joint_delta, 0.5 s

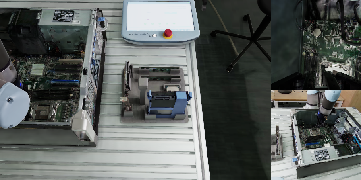R joints 67 -98 136 -115 -96 65, 302 -18 67, -26 0 -97, 97 5 -26, 13. Camera 60 -361 734, 46 2 -89, 2 -100 -1

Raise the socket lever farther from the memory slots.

R499506509487499499499
